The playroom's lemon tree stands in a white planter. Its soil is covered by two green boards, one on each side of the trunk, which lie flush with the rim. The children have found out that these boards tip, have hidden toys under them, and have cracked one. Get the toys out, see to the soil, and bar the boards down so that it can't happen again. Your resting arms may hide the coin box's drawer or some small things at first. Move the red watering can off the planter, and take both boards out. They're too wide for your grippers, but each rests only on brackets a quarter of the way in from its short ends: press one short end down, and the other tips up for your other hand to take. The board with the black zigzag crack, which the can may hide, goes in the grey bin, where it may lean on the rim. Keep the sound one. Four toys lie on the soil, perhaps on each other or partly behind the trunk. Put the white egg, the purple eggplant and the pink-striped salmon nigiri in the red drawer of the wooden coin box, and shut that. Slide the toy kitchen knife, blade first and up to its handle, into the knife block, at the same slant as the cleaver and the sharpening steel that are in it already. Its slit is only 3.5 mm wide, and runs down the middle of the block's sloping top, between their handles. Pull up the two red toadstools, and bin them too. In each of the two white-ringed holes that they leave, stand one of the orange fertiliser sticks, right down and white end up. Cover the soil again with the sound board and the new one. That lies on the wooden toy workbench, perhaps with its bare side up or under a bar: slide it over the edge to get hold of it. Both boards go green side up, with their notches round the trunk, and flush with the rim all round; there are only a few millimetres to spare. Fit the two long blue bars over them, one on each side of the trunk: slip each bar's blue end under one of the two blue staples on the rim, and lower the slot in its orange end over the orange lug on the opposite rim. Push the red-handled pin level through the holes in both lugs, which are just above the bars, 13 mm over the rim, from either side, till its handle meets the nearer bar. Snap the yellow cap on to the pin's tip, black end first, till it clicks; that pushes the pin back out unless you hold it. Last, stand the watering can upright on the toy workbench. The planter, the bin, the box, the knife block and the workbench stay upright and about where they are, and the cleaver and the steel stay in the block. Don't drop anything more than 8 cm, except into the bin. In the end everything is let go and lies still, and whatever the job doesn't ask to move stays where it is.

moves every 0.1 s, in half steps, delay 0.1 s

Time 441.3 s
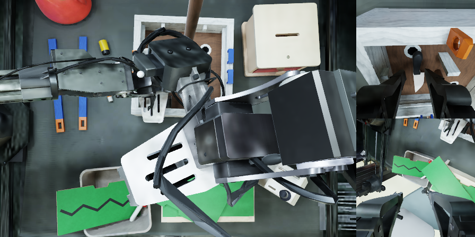C588 R493582234458588476416453475039 L497658272537593506500494600031

R502490501 L507512504
R500490503 L507510501
R499492502 L506508502
R500494500 L507508501
R502492501 L507506501
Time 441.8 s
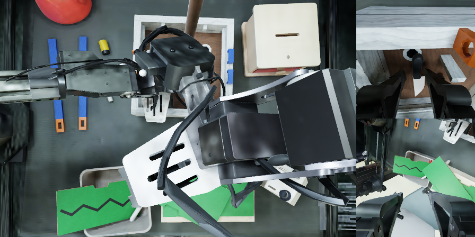C588 R493582234458587476416452475039 L498660273537593506500494600031

R500494500 L506508500
R500494500 L507508498
R500494500 L505506497
R500494500 L504502495
R500494500 L504500495
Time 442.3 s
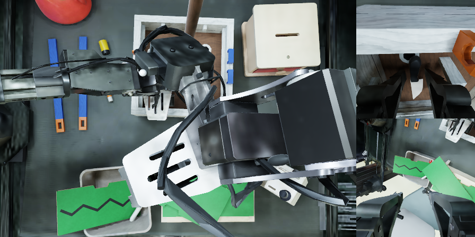C588 R493582234458587476416452475039 L498662274537593506499494600030

R500496503 L504498495
L504500493
L502498494
L504498495
L504498495
L502498494
L505498494
L502498494
L505498494
L504498495
L505498494
L502498494500502500470
L504498495500502500470
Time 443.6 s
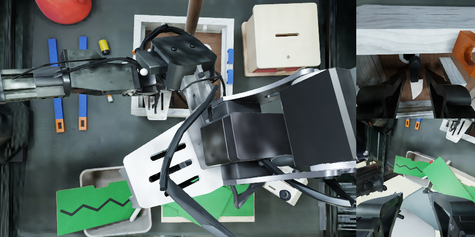C588 R493581234457587476416452475039 L498662274537593506499494600024

L504472493500502500484
L505450491500502500486
L506428490500502497486
L510410488502502494486
L506408484501500496490
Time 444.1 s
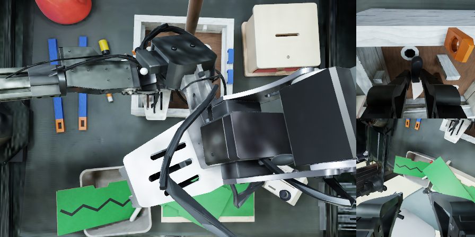C588 R493581235457587476416452475039 L497657273534594505499494600014

L500410476498498496490
L480422462494494500490
L465430452492488503490
L462440449492490506490
L455450445491488508490
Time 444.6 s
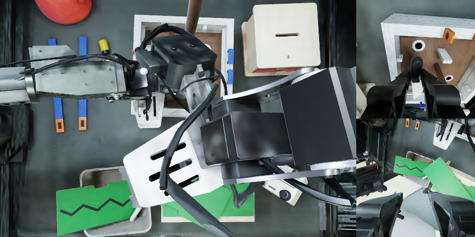C588 R493581235457587476416452475039 L492644268531595504493498600014

L447456442488486511490
L441458439488486511490
L458470456492492509490
L458472456489490509490
L451470450485484514490
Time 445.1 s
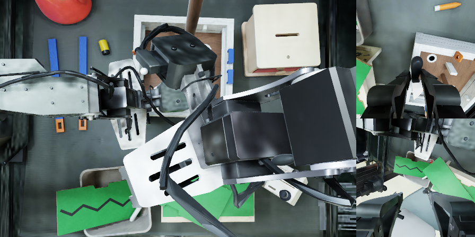C588 R493581235457587476416452475039 L482637258523597499483505598014

L452466448487484512490
L453464447486482517490
L455464445482476521490
L465462449478474523490
L475458455477472520490
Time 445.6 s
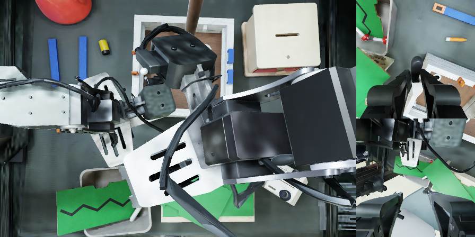C588 R493581235457587476416452475039 L471632248509599490464513592014

L484462463477472520490
L489468467478472523490
L493470471478472523490
L495472475478470523490
L495472475478470523490
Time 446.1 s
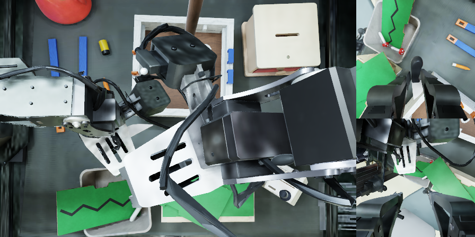C588 R493581235457587476416452475039 L467625240496596473442519579014

L494472474476470525490
L494472474476472525490
L494472474476472525490
L495470472478472523490
L495470472476470525490
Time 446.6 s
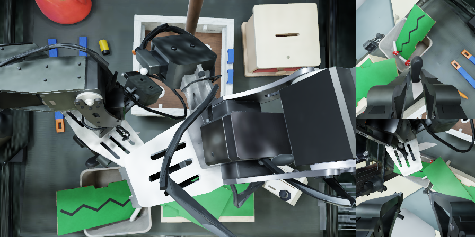C588 R493581235457587476416452475039 L465620234487588455421518559014

L495470472476470525490
L495470475478472523490
L492472475476472525490
L491474474475470526490
L489474472475470526490
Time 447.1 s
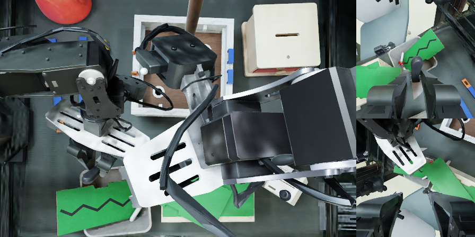C588 R493581235457587476416452475039 L464614229484577438407511536014

L489474472475470526490
L487470473475472523490
L487468473475472523490
L489468472475470523490
L489470472476470525490
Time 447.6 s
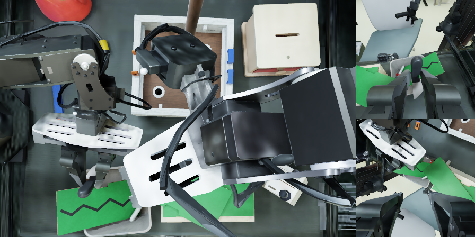C588 R493581235457587476416452475039 L463610223487561422401496513014

L497470479476470525490
L503472481475470523490
L516476490475470523490
L524480497475470523490
L539484507476470525490
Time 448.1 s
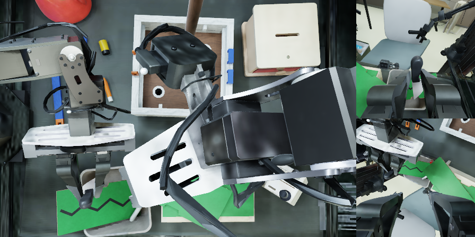C588 R493581235457587476416452475039 L464605219498545411403478492014

L549488513475470526490
L556494521476472525490
L553498521480478520490
L548496520484482515490
L539492515487486510490
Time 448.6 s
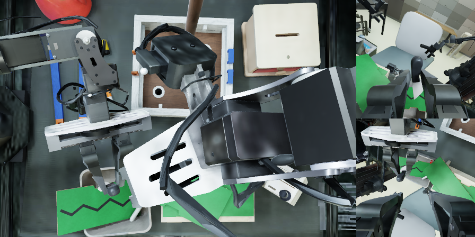C588 R493581235457587476416452475039 L474604223510532406412459477014

L532494512489490507490
L526494509490492505490
L523492510492492506490
L519492508493494505490
L518490507495496503490
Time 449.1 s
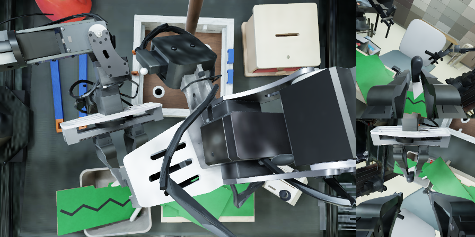C588 R493581235457587476416452475039 L480605226515527405416453473014

L516490506495496503490
L516490506495496503490
L515492507495496503490
L512492505493496502490
L507492504
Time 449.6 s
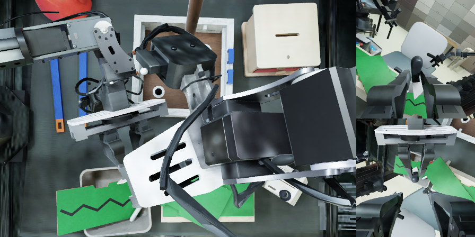C588 R493581235457587476416452475039 L483605227518526405418451471014

L504492501
L503492500
L503492500
L503494500
L503494500
L502492501
L501492498
L501492498
L501492498
L501492498
L501492498
L501492498
L500492500
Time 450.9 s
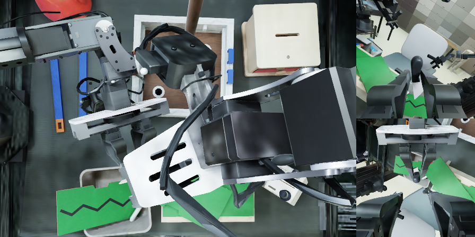C588 R493581235457587476416452475039 L484604227519525405418450471014

L500496500
hold
hold
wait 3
R490522497
R481544492499500502500
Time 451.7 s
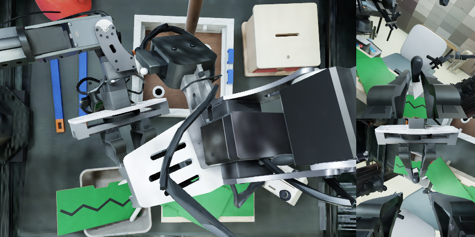C588 R493581235457587476416451475039 L484604227518524405418450472014

R476554488
R479550485
R485544484
R486542483
R487538484
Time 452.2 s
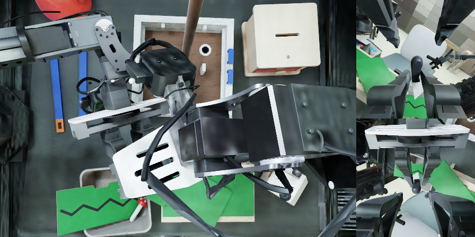C588 R488590234455586476417450476039 L484604227518524405418450472014

R489538485
R490538487
R490536487
R492534488
R492532488
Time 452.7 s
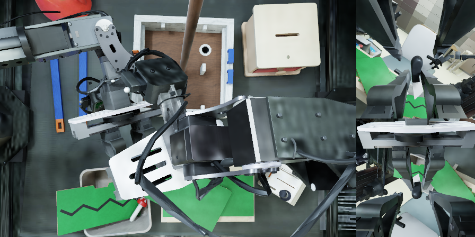C588 R486594232454586476417449476039 L484604227518524405418450472014

R493530489
R495530488
R496530489
R495534490
R497530492
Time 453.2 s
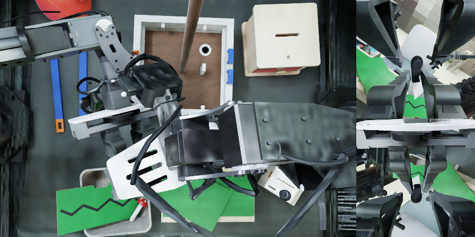C588 R485597232454586476417449476039 L484604227518524405418450472014

R498522490
R501518490
R501520490
R499518492
R499518492
R499518492
R499518492
R499518492
R499516492
R501516493
R501514493
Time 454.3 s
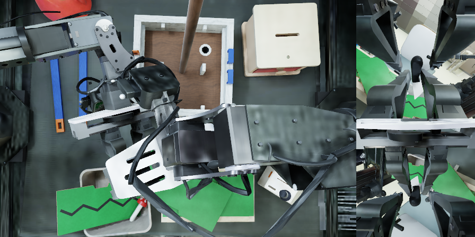C588 R484598231455586476417450476039 L484604227518524405418450472014

R500512494
R501510496
R501510496
R501510496
R501510496
R501510496
R500510494
R501506496
R500504497
hold
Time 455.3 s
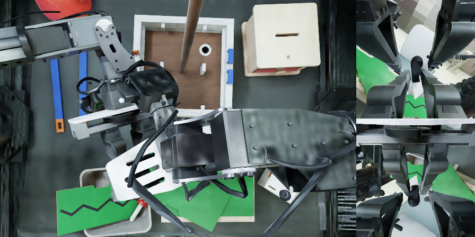C588 R485599230456586476417450475039 L484604227518524405418450472014

hold
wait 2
R500502500500500500461
R502500501500500500461
R502502504500500500475
R503500503500500500483
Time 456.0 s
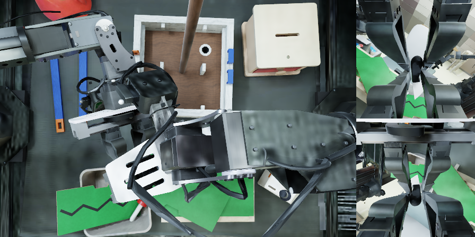C588 R484599230455586475417450475018 L484604227519524405418450471014

R502500504500500500483
R503500505500500500483
R505500504
R503500503
R503500503
R503498503
R505500504
R505500504
R505498504
R502500504
hold
R503500503
R503500503 L500498500500500500517
R503498503 L500498500502500501517
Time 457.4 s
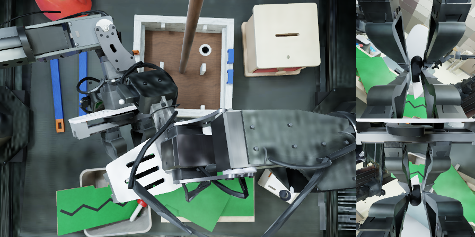C588 R484599230455586475417449475018 L484604227518524405418449472015

R502498504 L496494523500500500513
R502498504 L492488546
R499498504 L490486570506498500500
L492486583508498499500
L487496589519498503500
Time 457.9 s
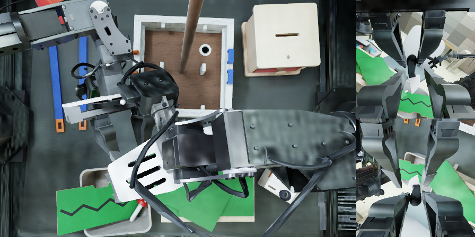C588 R485600230456586475417450475018 L482601234518523404417451472029

L484506586530500505500
L488510563525500505500
L486516562530502505500
L484522568537502506500
L477536575544500506500
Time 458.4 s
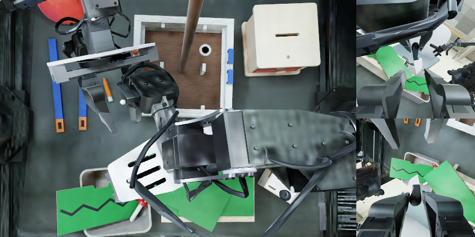C588 R485600230456586475417450475018 L479600249517540410417456465029

R499496502 L472550576547500506500
L468566562546500505500
L464572551541500504500
L467570538534500503500
L464574535533500505500
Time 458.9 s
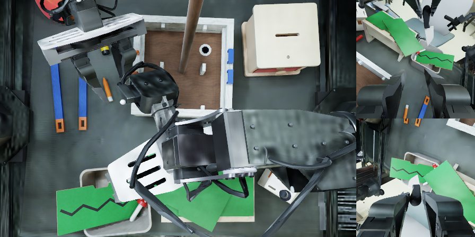C588 R485600230456586475417450475018 L473610261515564425417467455029

L463580534534500506500
L462580536533500505500
L460580534533500505500
L459582536534500506500
L460582534534500506500
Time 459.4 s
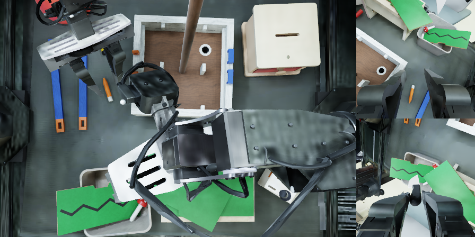C588 R485600230456586475417450475018 L467625266514579440417476449029

L459582536533500505500
L457584535534502503500
L459580533533502505500
L459578533534504506500
L461574530532504506500
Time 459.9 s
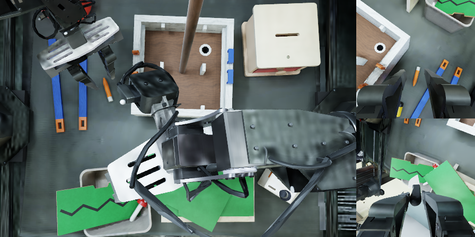C588 R485600230456586475417450475018 L460641272514590459418487444029

L467566527529504503500
L471554522523506504500
L477538515517506504500
L480532512515506505500
L480532512515506505500
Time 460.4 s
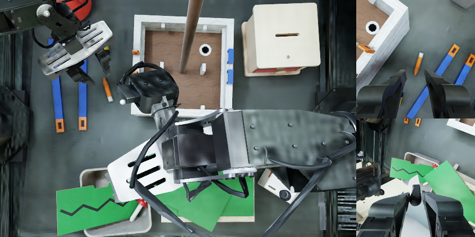C588 R485600230456586475417450475018 L455651277513595473418495443029

L480532512515504505500
L481526510513504503500
L485524508510506503500
L485522508510504503500
L485522508510504503500
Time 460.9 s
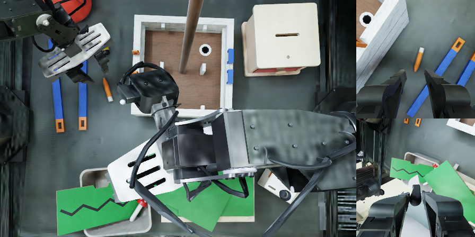C588 R485600230456586475417450475018 L453655278513597479418498443029

L485522508509506505500
L485520508509506505500
L486516507507504504500
L486514504506504505500
L489512504506504505500
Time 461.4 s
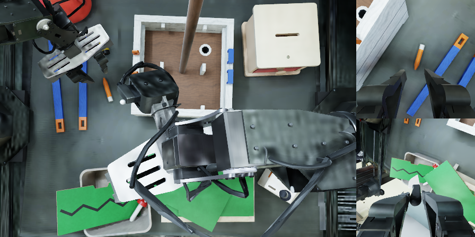C588 R485600230456586475417450475018 L453658279513597481418500443029

L489510504505504504500
L490510502505504504500
L489508504505504504500
L489510504505504504500
L489510504505504504500
L490508505505504504500
L489508504505504504500
L490508505505504504500
L490508505505504504500
L490510505505504504500
R501494490498510493490 L489530504505504504506
R500486479493518489490 L487552502505504504506
R500488466490528484490 L489558501503504505500
